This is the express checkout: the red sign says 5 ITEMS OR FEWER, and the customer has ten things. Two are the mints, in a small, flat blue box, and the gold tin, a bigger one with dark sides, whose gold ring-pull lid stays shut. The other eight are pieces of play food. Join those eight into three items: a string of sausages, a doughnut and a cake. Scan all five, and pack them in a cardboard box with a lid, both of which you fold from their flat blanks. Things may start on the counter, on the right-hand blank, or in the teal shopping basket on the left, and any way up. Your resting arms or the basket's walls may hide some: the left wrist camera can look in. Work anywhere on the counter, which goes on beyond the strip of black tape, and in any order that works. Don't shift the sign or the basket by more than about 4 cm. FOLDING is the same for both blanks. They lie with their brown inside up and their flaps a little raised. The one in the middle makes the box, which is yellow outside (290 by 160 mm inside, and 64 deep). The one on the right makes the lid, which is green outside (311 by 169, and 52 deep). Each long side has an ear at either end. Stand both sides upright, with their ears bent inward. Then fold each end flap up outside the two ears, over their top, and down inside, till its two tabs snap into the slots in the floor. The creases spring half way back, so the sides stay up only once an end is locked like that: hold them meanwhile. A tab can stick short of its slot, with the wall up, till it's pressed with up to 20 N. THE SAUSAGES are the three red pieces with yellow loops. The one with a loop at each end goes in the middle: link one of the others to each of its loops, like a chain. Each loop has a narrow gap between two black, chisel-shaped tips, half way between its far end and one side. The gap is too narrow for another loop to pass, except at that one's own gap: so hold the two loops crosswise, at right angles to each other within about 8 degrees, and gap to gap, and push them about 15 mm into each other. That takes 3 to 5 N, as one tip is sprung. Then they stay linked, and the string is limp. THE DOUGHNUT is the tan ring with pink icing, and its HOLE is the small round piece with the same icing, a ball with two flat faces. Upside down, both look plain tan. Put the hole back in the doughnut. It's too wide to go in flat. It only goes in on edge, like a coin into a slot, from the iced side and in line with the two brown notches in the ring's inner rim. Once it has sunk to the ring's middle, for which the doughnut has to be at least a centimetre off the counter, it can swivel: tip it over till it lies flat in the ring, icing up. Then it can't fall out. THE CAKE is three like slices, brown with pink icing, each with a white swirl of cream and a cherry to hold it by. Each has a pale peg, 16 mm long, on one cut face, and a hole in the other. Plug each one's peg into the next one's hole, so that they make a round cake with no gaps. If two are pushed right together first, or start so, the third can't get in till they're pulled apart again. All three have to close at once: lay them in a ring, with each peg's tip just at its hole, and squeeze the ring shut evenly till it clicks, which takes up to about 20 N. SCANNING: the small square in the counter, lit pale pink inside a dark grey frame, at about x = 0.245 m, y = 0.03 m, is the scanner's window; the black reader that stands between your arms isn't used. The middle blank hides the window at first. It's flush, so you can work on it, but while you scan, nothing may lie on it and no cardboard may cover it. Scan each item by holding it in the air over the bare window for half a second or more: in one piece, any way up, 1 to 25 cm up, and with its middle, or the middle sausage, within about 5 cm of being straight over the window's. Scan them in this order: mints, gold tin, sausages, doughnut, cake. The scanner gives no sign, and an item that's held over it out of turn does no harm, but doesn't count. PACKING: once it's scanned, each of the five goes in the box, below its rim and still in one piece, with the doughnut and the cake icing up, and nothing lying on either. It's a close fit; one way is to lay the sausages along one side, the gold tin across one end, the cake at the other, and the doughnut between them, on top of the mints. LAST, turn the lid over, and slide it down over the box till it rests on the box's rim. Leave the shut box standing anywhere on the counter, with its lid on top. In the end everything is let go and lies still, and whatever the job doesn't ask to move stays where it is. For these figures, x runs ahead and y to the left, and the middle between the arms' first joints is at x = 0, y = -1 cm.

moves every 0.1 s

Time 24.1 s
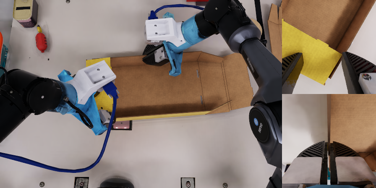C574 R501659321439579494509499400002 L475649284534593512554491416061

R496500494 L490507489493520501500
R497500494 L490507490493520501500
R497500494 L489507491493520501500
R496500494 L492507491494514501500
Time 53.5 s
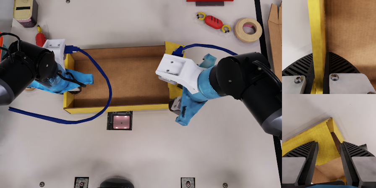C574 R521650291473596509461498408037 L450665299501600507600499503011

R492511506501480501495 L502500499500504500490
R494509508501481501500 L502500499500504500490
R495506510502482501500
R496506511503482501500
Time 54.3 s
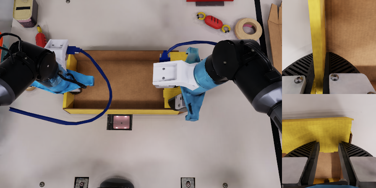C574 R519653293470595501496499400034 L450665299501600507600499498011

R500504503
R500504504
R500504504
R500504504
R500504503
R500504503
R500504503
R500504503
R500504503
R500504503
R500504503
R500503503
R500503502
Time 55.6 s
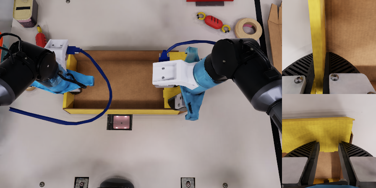C574 R519653294470595500497499400034 L450665299501600507600499499011

R500503502
R501503502
R501503502
R500503502
R500503502
R501503502
R501503502
R501503501
R501503502
R501502502501508500505
R503502502503515499505
R503502501504521498500
R504502500505523498500
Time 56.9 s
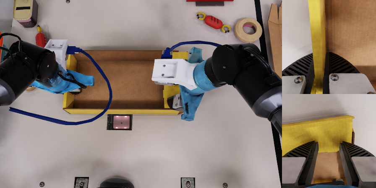C574 R519653294471596507482502402038 L450665299501600507600499499011

R505502499506522497500
R505502498506522497500
R505502498505522497500
R505503497505523498500
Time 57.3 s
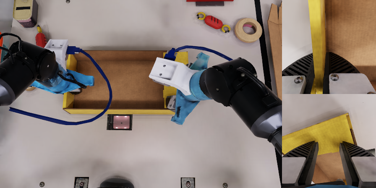C574 R520652295478595520459509409038 L450665299501600507600499499011

R506503497505523498500
R506503497505523498500
R506503496505523497500
R507503496504523497500
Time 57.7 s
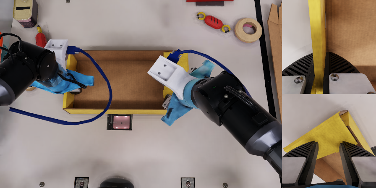C574 R521652294487594531438516423038 L450665299501600507600499499011

R509504495501523500539
R511505495498523502539
R512506492495522504525
R512507490493522504507
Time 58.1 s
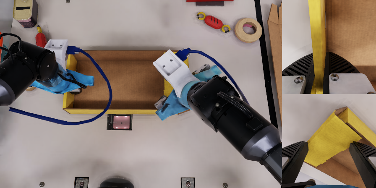C574 R523651295492593535421515440076 L450665299501600507600499499011

R513507490492522503500
R514507490492524503500
R515506491492524504500
R515506492492524504500
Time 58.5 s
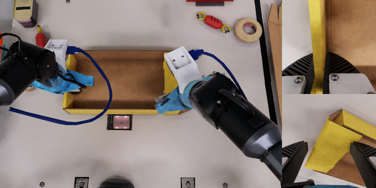C574 R525652293494595531409507460077 L450665299501600507600499499011

R512507492491518508500
R508509492490513512500
R505510492489509514500
R502510492490507516500
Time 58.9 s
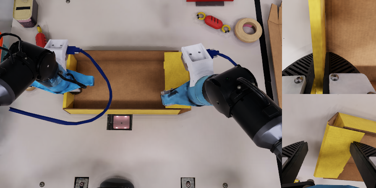C574 R528654292486596523403492476077 L450665299501600507600499499011

R500510492490506517500
R499510492491506518500
R491507493491505516465
R483504493491504515465
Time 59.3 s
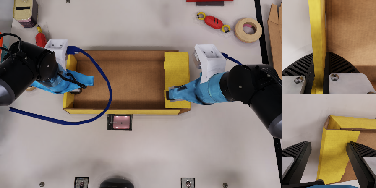C574 R526655291468593516406471484056 L450665299501600507600499499011

R479503493491503513478
R480503494491503512495
R483503494493501509500
R488501494496500505500
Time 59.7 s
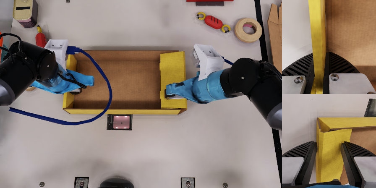C574 R522657291459591511409460490043 L450665299501600507600499499011

R492500497498501497490
R494501499498503491490
R494502500497505486494
R496503500497506484500
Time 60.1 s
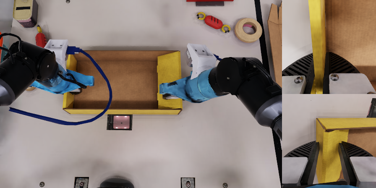C574 R520658291469595509405470493034 L450665299501600507600499499011

R498505501498507483500
R499506502499507482500
R502510506498505486491
R505513508496503490491
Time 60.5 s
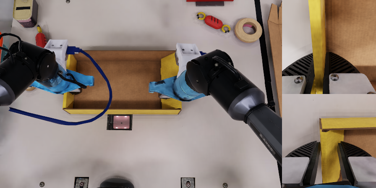C574 R521661292488599508401488499029 L450665299501600507600499499011

R504512508497501494495
R503511508498501495500
R504508507499501495500
R504506506500501495500
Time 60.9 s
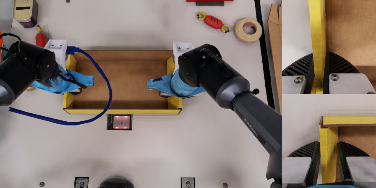C574 R521666294493600504400493500026 L450665299501600507600499499011

R505505504500500495500
R505504504500500495500
R505502503500500496500
R506500502500501497483
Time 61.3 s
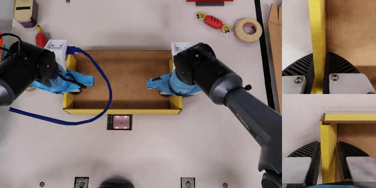C574 R522668295497600504400497499022 L450665299501600507600499499011

R508498501500501498483
R508497501501501498482
R505496500501501499488
R503497499501501499493
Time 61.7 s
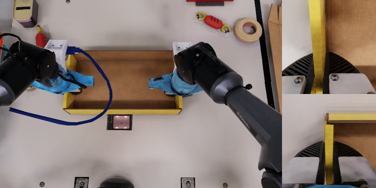C574 R524668295498600503400498499009 L450665299501600507600499499011

R502497499501501499492
R502497500501501499492
R502497500
R502496499
R502496499
R502497500
R502497500
R502496499
R502496499
R502497500
R502497500
R502497499
R502496499
R502497500
R502497500
R501495500500500500509 L500496500500500500509
R500493500 L500493500
R499492517503500500500 L499493518503500500500
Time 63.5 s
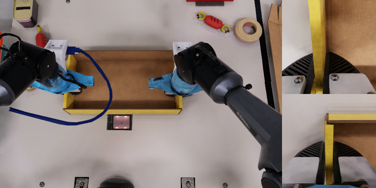C574 R524668296498600503400498499009 L450665299501600507600499499011

R498492535507501500500 L498492535506500500500
R497492549510501500500 L498492550510500499500
R497491555512501500500 L498493555511501499500
R497491557512501501500 L498493558512501499500
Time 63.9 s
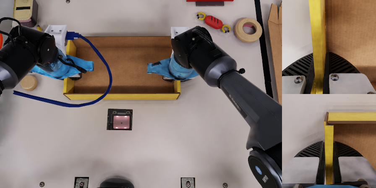C574 R523668309499600509400499499009 L449665312501599512600499500011

R496491557513501501500 L497493559513501500500
R497491558513501501500 L497492559513500500500
R497491557513501500500 L497491559513500500500
R498495540510500500500 L498496543510500500500
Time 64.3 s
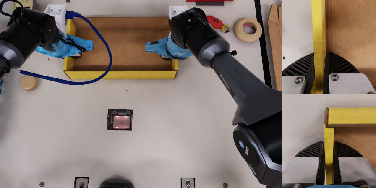C574 R522668325499598519400499499009 L448665328501597522600499499011

R498500523507500501500 L499500526507500499500
R499500511504500501500 L500500513505500499500
R499500507 L500499510504500499500
R500499505502501500518 L500499508503500500515
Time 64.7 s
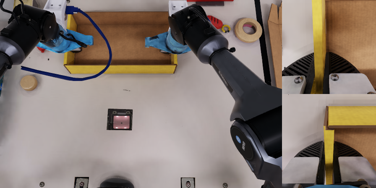C574 R521668329498597522400499499012 L448665331501597525600499499013

R500499504502501500518 L500499507502500500515
R500498504502501500510 L500499506502500500509
R499498503 L500496507503500499500
R498498503 L500495507503500499500
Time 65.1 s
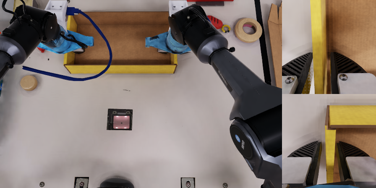C574 R522669329499597523400499499026 L448666331501597524600500499025

R498498503 L500495507503500499500
R499498503 L500495507503499499500
R499498503 L500495507503499499500
R498498502 L500494507503499499500
R498498502 L501495507503499499500
R498498503 L501495507503499499500
R499498503 L500495507503499499500
R499498502 L500495507503499499500
R498498503 L500495507503499499500
R498498503 L500495507503499499500
R499498502 L500495507503499499500
R499498502 L500495507503499499500
R498498503 L501495506503500499500
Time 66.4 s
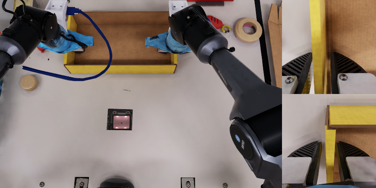C574 R522669329499597523400499499026 L448666332501597525600500498025

R498498502 L501495505
R498498502 L501496504
R498498503 L500496503
R499498502 L500496503
R499498502 L500496503
R499498502 L500496503
R498498502 L500496503
R498498502 L500497502
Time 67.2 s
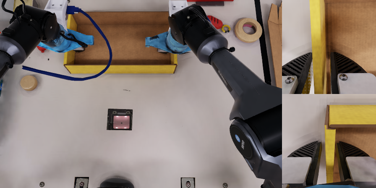C574 R522669329499597523400499499026 L448666332501596526600499498025

R499498502 L500497502
R499498502 L500498501
R499498502 L500498501
R499498502 L500498501
R499498502 L500498501
R499498502 L500498501
R499498502 L500498501
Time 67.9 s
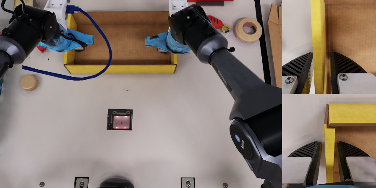C574 R522669330499597523400499499026 L448666333501596527600499498025

R499498501
R499498500
R499498500
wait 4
R500476500502500501500 L500475499503500500540
